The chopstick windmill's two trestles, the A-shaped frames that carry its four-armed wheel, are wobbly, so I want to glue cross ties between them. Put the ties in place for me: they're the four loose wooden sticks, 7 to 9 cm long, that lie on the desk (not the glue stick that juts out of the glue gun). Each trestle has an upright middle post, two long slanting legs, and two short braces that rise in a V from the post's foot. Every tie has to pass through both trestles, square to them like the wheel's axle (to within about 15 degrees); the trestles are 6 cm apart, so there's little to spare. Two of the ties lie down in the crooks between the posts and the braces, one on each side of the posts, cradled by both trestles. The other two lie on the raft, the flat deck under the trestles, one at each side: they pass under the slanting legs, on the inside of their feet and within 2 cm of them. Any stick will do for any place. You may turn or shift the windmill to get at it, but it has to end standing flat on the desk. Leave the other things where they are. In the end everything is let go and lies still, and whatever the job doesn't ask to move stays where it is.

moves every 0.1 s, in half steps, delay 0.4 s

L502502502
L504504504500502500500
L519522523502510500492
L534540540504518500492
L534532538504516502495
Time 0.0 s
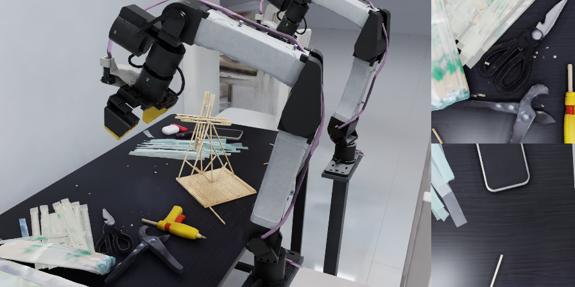C523 R543581611456588519545503589094 L460579459454586521544502590095

L534526542508518506488
L532526548510518509489
L541542558512524505494
L532530548510518503500
L528526549512516505489
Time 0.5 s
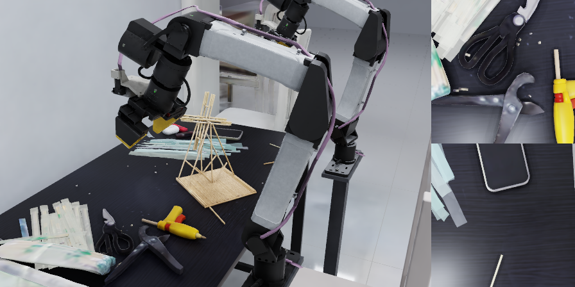C523 R543581611456588519545503589094 L465586463457587524551502586084

L531528554512518505489
L543542560512522503494
L532528548512516503500
L530528550512516503489
L531530554514518505489
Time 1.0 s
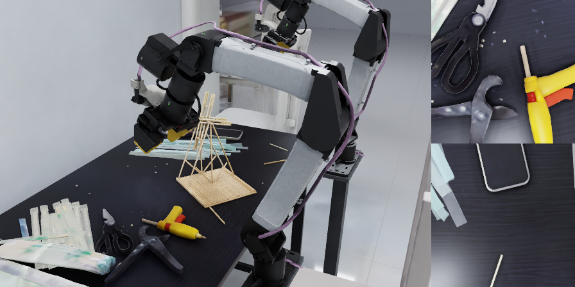C523 R543581611456588519545503589094 L472594472460586532563500578068

L543540562514524503494
L532528548512516503500
L528524549512516503489
L531528556514518503489
L543540562512522501494
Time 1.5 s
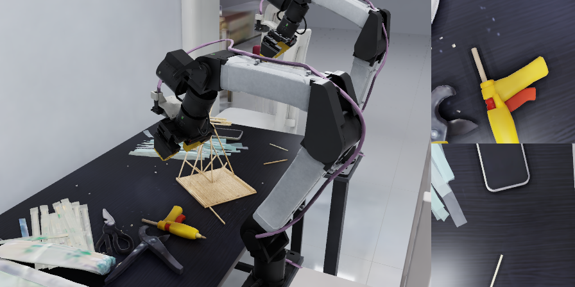C523 R543581611456588519545503589094 L481603482465585541574498567055

L532530548512516501500
L530526550514516501489
L529526552514516501489
L533530554512518499494
L533528552512516499500
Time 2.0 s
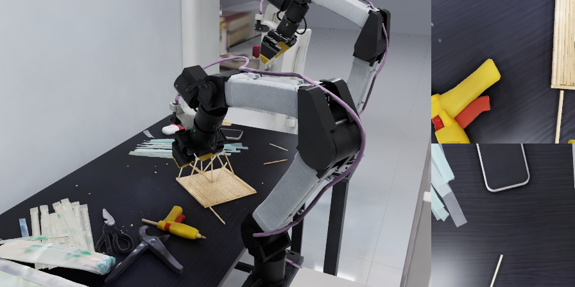C523 R543581611456588519545503589094 L489613491473583548583496555044

L518516537510510499500
L516514531508508498493
L515510529508508498493
L519514529506508496500
L517516523504508496500
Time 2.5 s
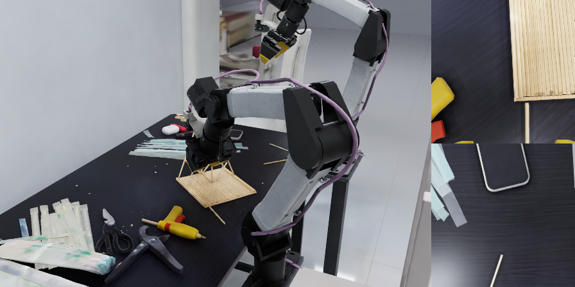C523 R543581611456588519545503589094 L495620499478581554589494545034

L515512521504506496500
L515510519506506496500
L515512517504506496500
L513510515504506496500
L511508513504504496500
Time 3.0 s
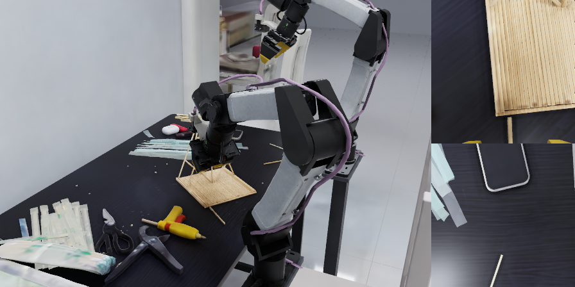C523 R543581611456588519545503589094 L498622503481580557591493541027

L511506511
L510506509
L508504506
L508504504
L508504504
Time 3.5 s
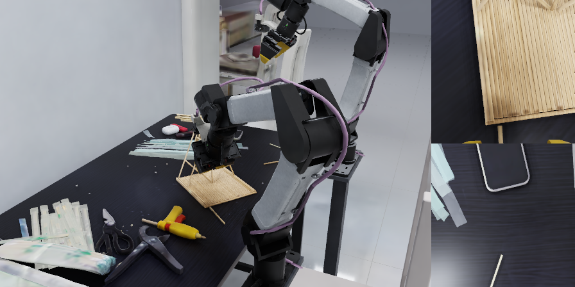C523 R543581611456588519545503589094 L499624505482579559592492538027

L508504502
L506504502
L504502502
hold
hold
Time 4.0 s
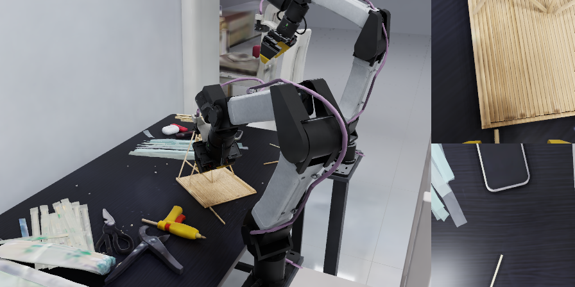C523 R543581611456588519545503589094 L499624506483579559592492538027

hold
hold
hold
L498504500498500502500
L498508502496500502500
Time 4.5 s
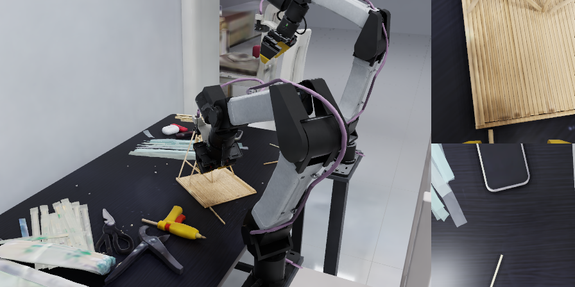C523 R543581611456588519545503589094 L500624506484579560592490538027

L490536507486496501500
L479558511476492501500
L469576514470486500500
L463570518470484502500
L463540520482486507500
L463524524488488509495
L465518524490488509495
L467522522488488507500
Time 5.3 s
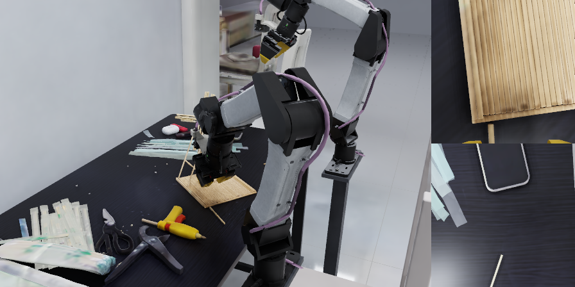C523 R543581611456588519545503589094 L500637507488588547591491540027

L471520517488490507500
L477506511494492508500
L480502509498494508500
L482502509498494506500
L482508507498496506500
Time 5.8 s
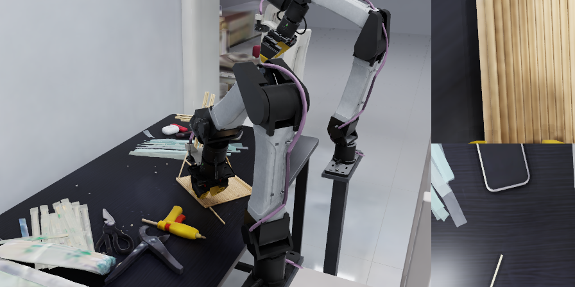C523 R543581611456588519545503589094 L496647510486593535589496546023

L484508505496496506500
L484506505498496506500
L486508503498496506500
L488508501498496506500
L488506499498498506500
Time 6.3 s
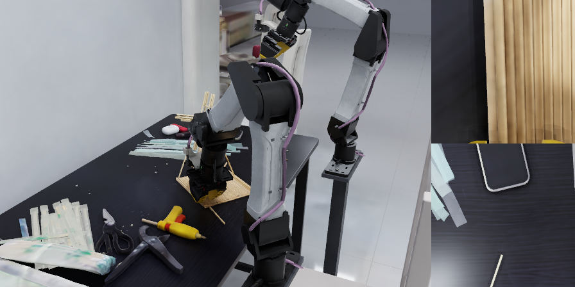C523 R543581611456588519545503589094 L495650511485593532588498548023

L490506495498498506500
L492506494496498504500
L493508490494498504500
L493506490494498504500
L493506490494498504500
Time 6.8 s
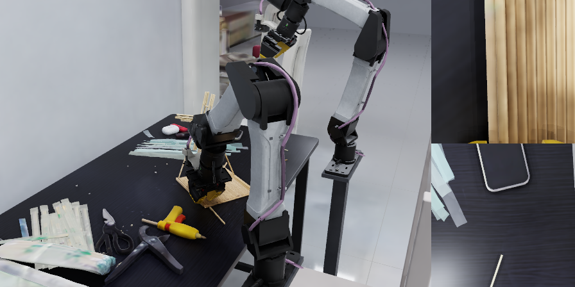C523 R543581611456588519545503589094 L494651512484593534588498548023

L494504492494498504500
L496504492
L498502494
L498502494
L498502494
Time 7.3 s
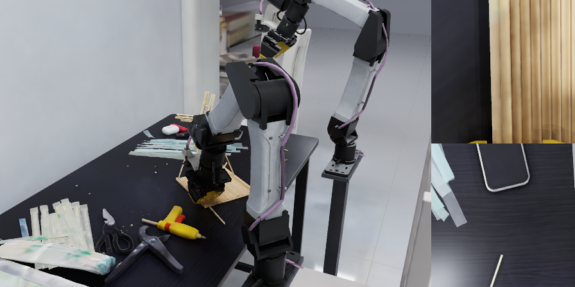C523 R543581611456588519545503589094 L494651512483593534587499549023

L500502494
L500502494
L498502494
L498502496
L498502496
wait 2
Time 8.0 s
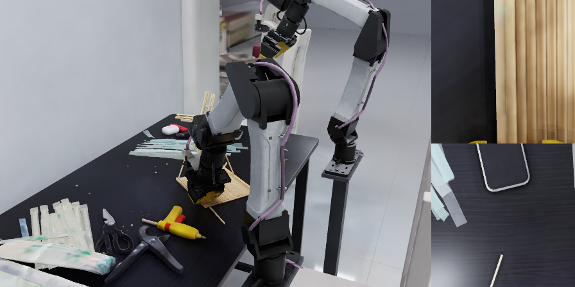C523 R543581611456588519545503589094 L493652512481593533587500549023

hold
L500500498500500498477
L502502500500500498477
L504502500500500498492
L506502502502502496492
L504502502502502498492
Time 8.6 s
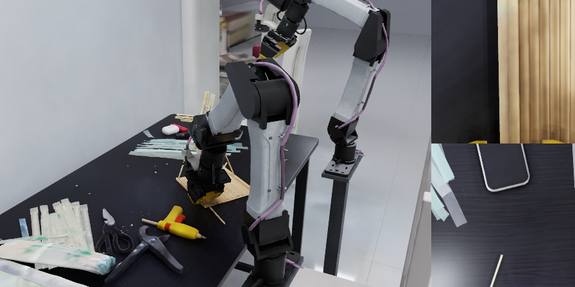C523 R543581611456588519545503589094 L493651512481593532587501549015

L504502502
L504502504500504496492
L496500508500514496492
L487496513500524498492
L477496521500538498492
L473496525500546500492
L473496527502552500492
L474496529502554500492
L476496531502556500492
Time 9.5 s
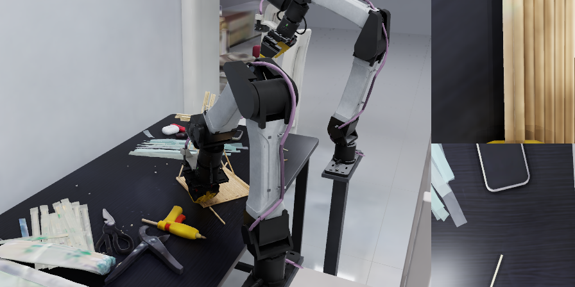C523 R543581611456588519545503589094 L492651512482593532588502547008

L500500500500500500492
L500500500500500500492
L507500488500490500492
L505498490
L504498492
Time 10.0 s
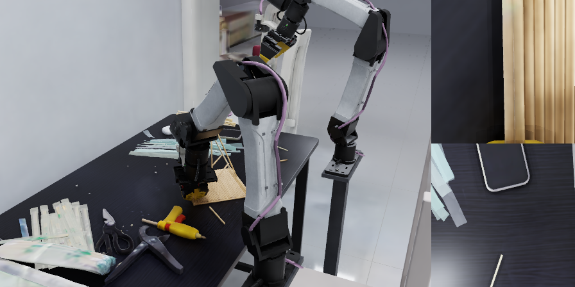C523 R543581611456588519545503589094 L486651515490594533597501526008

L504498492
L506498492
L506498492
L504498492
L504498494
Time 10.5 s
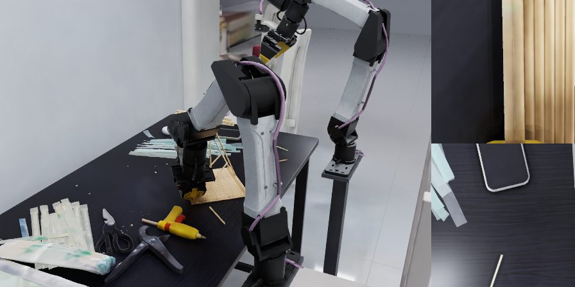C523 R543581611456588519545503589094 L486651516489594534596501527008

L504498496
L504498496
L504498498
L504498498
hold
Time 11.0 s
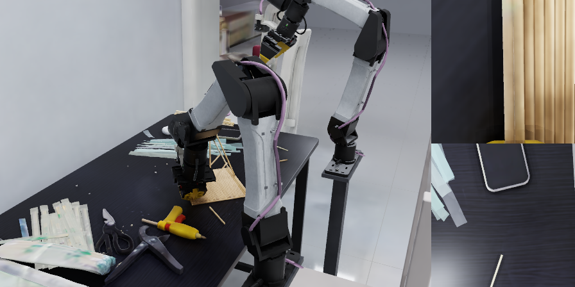C523 R543581611456588519545503589094 L486651515489594533596501529008

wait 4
L500494502
L498488504502504500492
L496482506502508500492
L489480513504520500492
L481478521504530500492
L474478535506540500492
L468482544508544500492
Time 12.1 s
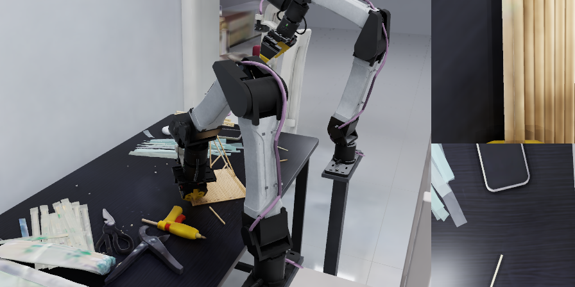C523 R543581611456588519545503589094 L486651514489594533596501529008

L465486552512544501492
L471488551512542501492
L478488545512536501492
L480490543512532501492
L480490543514528499492
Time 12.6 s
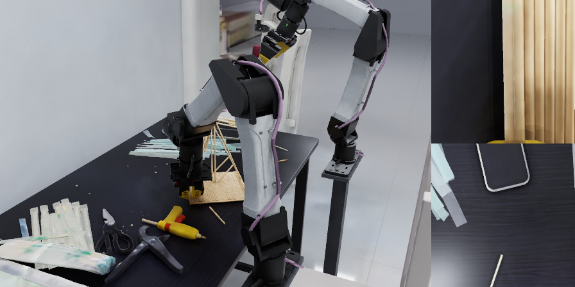C523 R543581611456588519545503589094 L485650514496595530599501511008

L478492541514524499492
L478494537514518499492
L482498535512514499492
L482496531512508499492
L484496529512506499492
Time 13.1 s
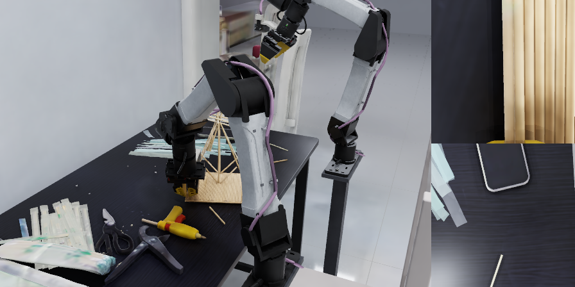C523 R543581611456588519545503589094 L483650517502595530600501491008

L485496527512502499492
L485496527512502499492
L485496527512502499492
L485496525512502499492
L485496525512502499492
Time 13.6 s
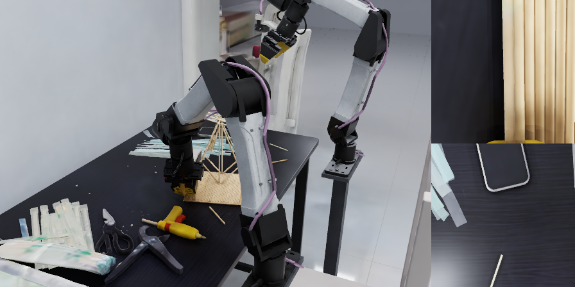C523 R543581611456588519545503589094 L483651519504595531599501485008

L485496525510500499492
L485494523510500501492
L487494521508500500492
L489494519508500500492
L489494517508500502492
L493494514506500502492
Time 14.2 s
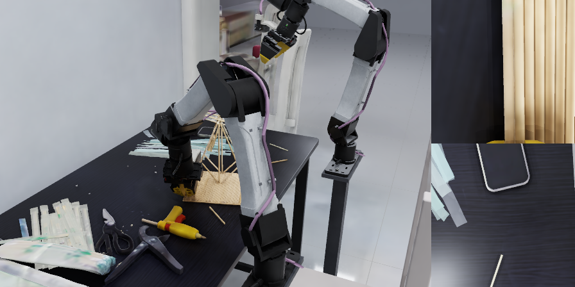C523 R543581611456588519545503589094 L482651519505595531599500484008

L496494508
L498494504
L500496504
L500496502
hold
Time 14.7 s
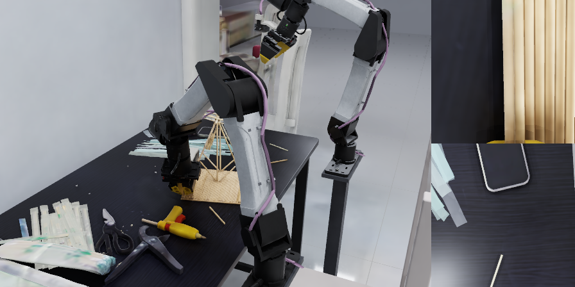C523 R543581611456588519545503589094 L481651521505594534599501484008

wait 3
L500498500500500500514
L500498500500500500513
L500498498500500500511
L500502494
L500504492
L500504492
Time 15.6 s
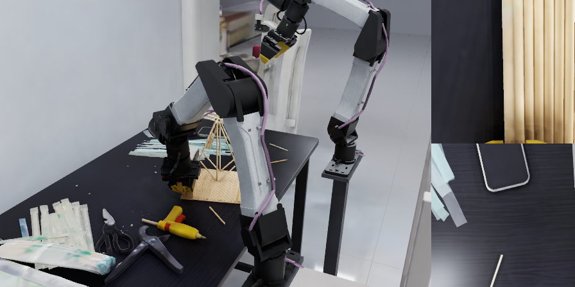C523 R543581611456588519545503589094 L481651522505594535599501484015

L500504492
L500504492
L500504492
L500504492
L500504492
L500502494
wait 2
R500502498 L500496500
R502504496500498500500 L500494502
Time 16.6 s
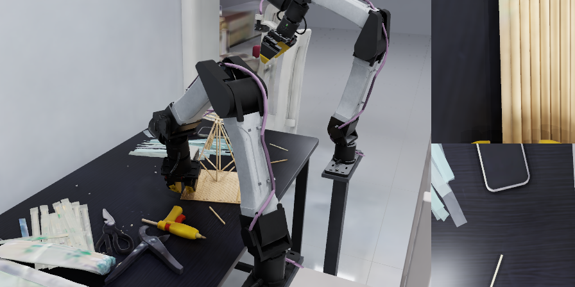C523 R543581611456588519545503589094 L481651522505594535599501484020

R507526482500488500492 L502482498502498500500
R514546471502480502492 L504468496
R516560457504470506485 L515464483506492498500
R514556455507466510489 L524466469508484496500
R506550456507464512494 L530474459510480497500
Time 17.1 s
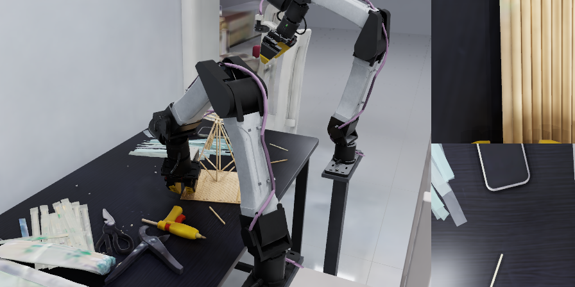C523 R543582611456588519545503589093 L481651521505594535599501484020

R502552458507462512488 L534480458514476497500
R500556456507460512488 L536482458520472497500
R502556454505458512493 L538484458522470497500
R502556452505458514488 L538482458526468499500
R502556452505458514488 L536480462528466499500
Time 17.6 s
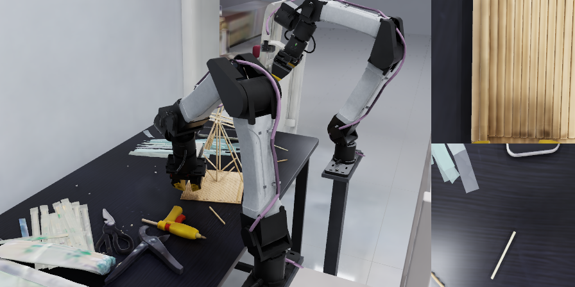C523 R550596602455589511531504595074 L485645515502593538599502490020

R504558452505458512493 L536480464526466501500
R505558450505458512488 L536480464526466501500
R505558450503456512488 L536482462524466503500
R505560450503458512494 L538484460522468503500
R505560450501458512488 L538486458520466503500
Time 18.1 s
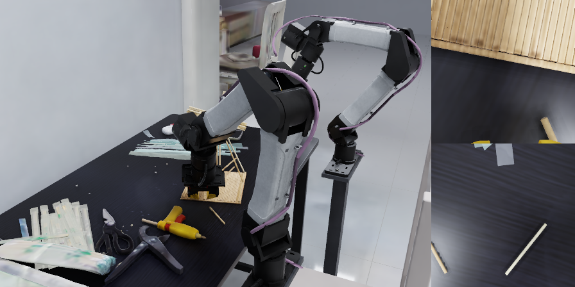C523 R554610593451587501510504599054 L495643502495588548600502508020

R504556452501460512489 L534490458518468501500
R504546456499464512494 L530496455512468499500
R502536462499468510500 L524502457506472496500
R497520474499476510500 L514506471500478496500
R497518476500480508493 L511510473498480496500
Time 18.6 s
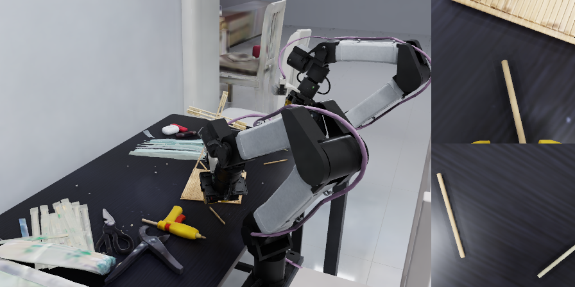C523 R558625584450586491487503599035 L504640493481578559596503526020

R497516478500482508493 L509510474498482498500
R499516476500484508495 L511506477500484500500
R499514478498484506500 L507502478500486500500
R499512480498486506500 L505504480498486500500
R499512480498486506500 L505506480498486500500
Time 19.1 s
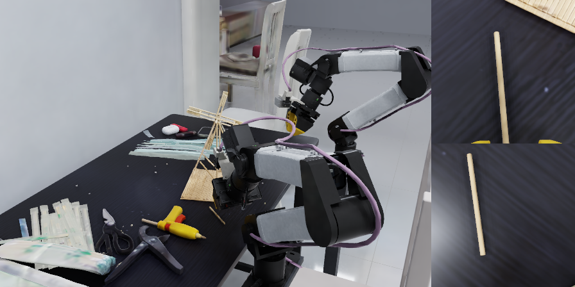C523 R560632579449585484474502596027 L509638487474574562593501538020

R501514480498488506500 L505504482500488502500
R501510482498488506500 L503504486500490502500
R499508484498490504500 L499502488500490502500
R497502486498490504500 L496502492498490500500
R497500488496492504500 L496502496498492500500
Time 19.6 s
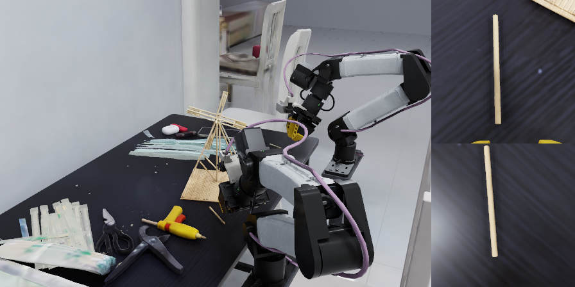C523 R561635577449584482468501595025 L512638484471572563591500542020

R499500490496494504500 L496500498
R499500490496496504500
R499500490496496504500
R498500492
R498498496
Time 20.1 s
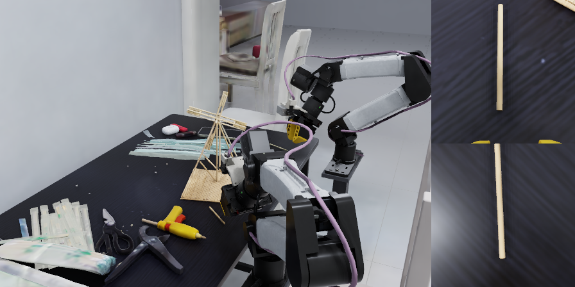C523 R561637576449584480465501594025 L512638482468572562589500546020

hold
L498496504
L500496504
L500494504
L500494504
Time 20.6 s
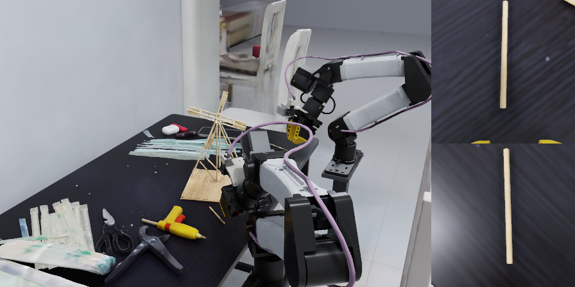C523 R561637575448583478463502593025 L512639482467573561588501547020

L500494504
L500494504
L500494504
L500494504
L500496502
L500496502
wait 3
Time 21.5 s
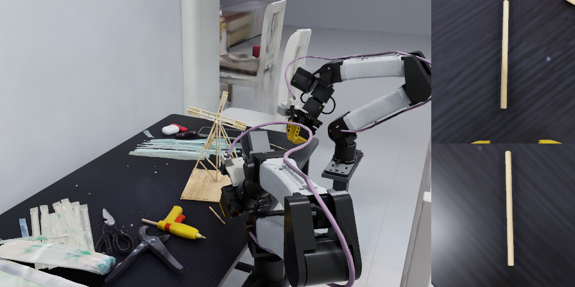C523 R561637575448582478463502593025 L512639482467573560588501547020

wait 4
R500504500 L500502502
R500506500 L500504502
R494526500 L493522512502502500500
R490542499 L489540517
R486552501 L487556519498504500500
R482546505 L491564518496506500500
R480534509 L495550520500506500500
R479522511506502504500 L497534518504506500500
R481516511506504504500 L497528514504504500500
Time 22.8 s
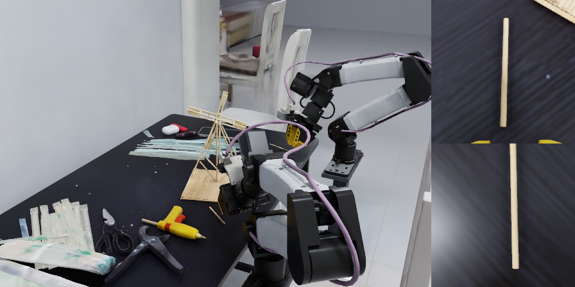C523 R561642574449582476462503592025 L510640484466571562588500547020

R486516509 L498528508
R490518507 L500534502
R492516506 L500534498
R492516506 L500534496
R492516506 L502534494
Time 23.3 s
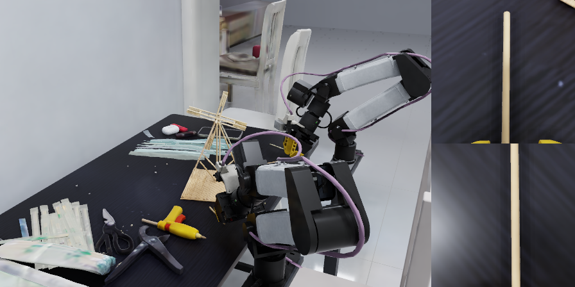C523 R559648574448582476461502592025 L509646488467570563589501546020

R494514506 L504534492
R494510506 L505530490
R494504506 L505526490
R498504504 L505524488
R500504502 L505526486494502498500
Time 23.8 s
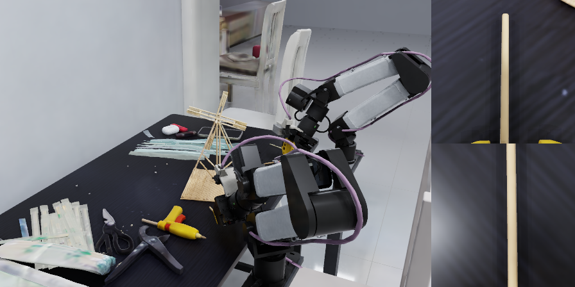C523 R558652574448582477462502592025 L508649489466569564589501546020

R502504502 L505528484494502498500
R502504502 L505528484492502498500
R502504502 L505522486494502498500
R502504502 L504510494
R504504500 L502506498
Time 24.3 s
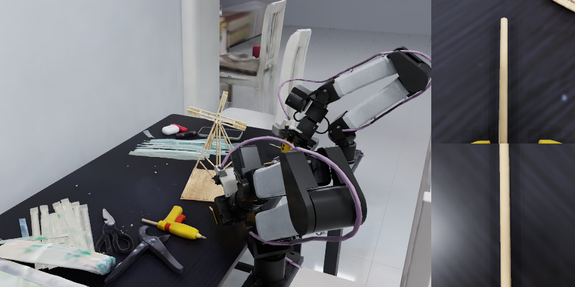C523 R557652574447582478462501592025 L508649490466568565589501546020

R504504500
R504504500
R504504500
R504504500 L498498500
R504504500 L496492500
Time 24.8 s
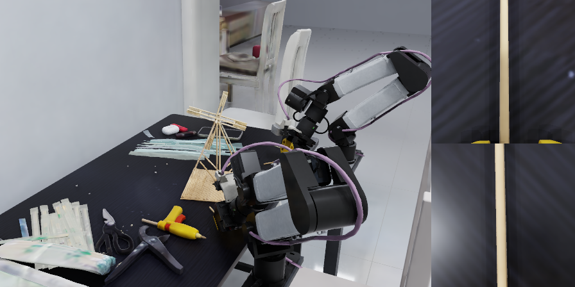C523 R557652574447582478463501593025 L508652488468570563589501545020

R504504500 L492496502
R504504500 L490498503
R504504500 L494502504
R504504500 L498504502
R504504500 L500504500
R504504500 L502504498
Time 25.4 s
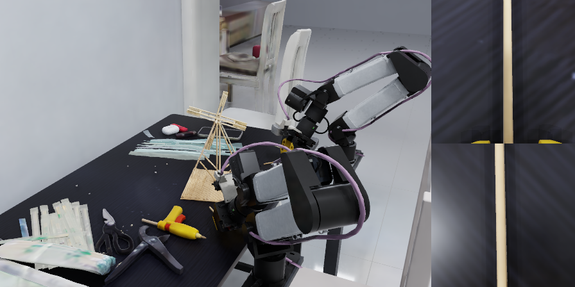C523 R557652574447582478463501593025 L508652488467570563589501545020

R504504500 L502504498
R504504500 L502504498
R504504500 L502504498
R504504500 L502504498
R506504500 L502504496
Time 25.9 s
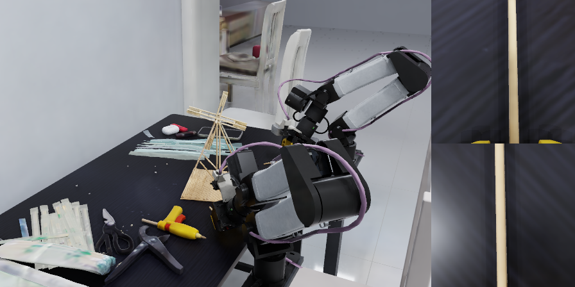C523 R557652574447582478463501593025 L507652489467570564589501545020

R506504500 L502504496
R504504500 L500504496
R504504500 L500504496
R504504500 L502504496
R504504500 L502504496
R504504500 L502504496
R504504500 L502504496
R504504500 L502504496
R504504500 L502504496
R504504500 L500504496
R504504500 L500504496
R504504500 L500504498
R504504500 L502504498
R504504500 L502504498
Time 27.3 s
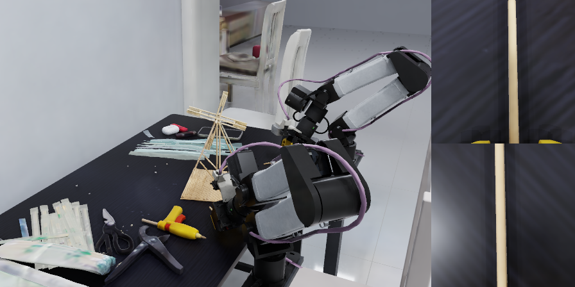C523 R557652574447582478463501593025 L507652489467570564589501545020

R504504500 L502504498
R504504500 L500504498
R504504500 L500504498
R504504500500500496476 L500504498498500498479
R504504500500500496476 L502502498498500498479
R504502500500500496491 L502504496498500498493
R506504498 L502504496
R506502498 L502502496
R506502498 L502502496
R506502498 L502502496
R506500498
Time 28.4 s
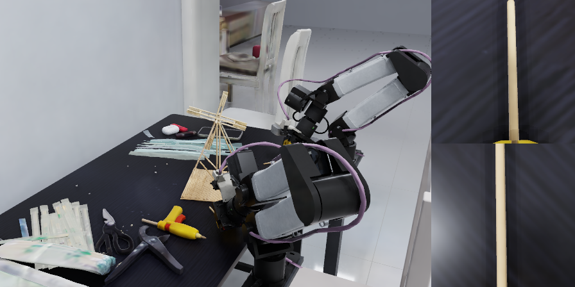C523 R557652574446582478463500593002 L507652489467570564589501545003

R500488498502496498498 L500498498
R492476500506492500498 L500494500
R476466499512482507498 L498486500500502500498
R460458500517474513498 L496478502500504500498
R442454503521466521498 L492468508502508502498
R428452506525460529498 L487458513504514504498
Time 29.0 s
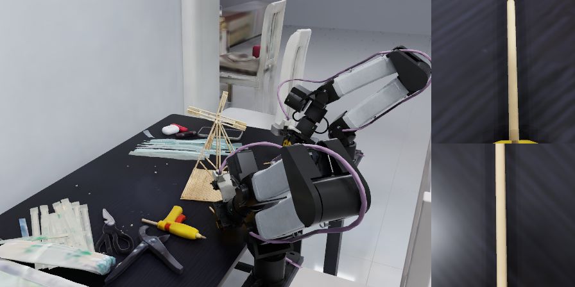C523 R557652574447582479462500592002 L507652489468570564589501545003

R417450510528458537498 L481450523510520509498
R411448509530454542498 L476440531515526511498
R407448509528454545498 L472434543521532513498
R405446509528452547498 L469426552525538515498
R404446507524450549498 L467424560529542518498
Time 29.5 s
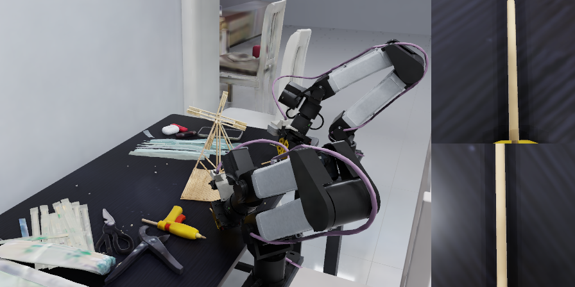C523 R553650574450584477448492585002 L507651487472573562590499543003

R404446503521448551498 L465422566533544520498
R404446501519448553498 L460422568535546522498
R406446501519448555498 L456422570537546524498
R406444501517446555498 L452424568539544526498
R406444503515446557498 L453428566539544528498
